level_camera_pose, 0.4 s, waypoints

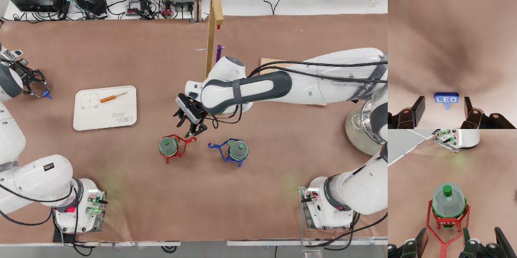R -52 869 325, -50 79 -37, -60 -1 80, 50. L -785 1027 598, 48 78 -40, 63 0 77, 56. Camera 1045, -1 93 36, 100 1 0
R487717331450579463440499580050 L304757400548578460563500577056

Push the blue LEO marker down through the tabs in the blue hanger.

R487717331450579463440500580050 L305758399547579461563500577056
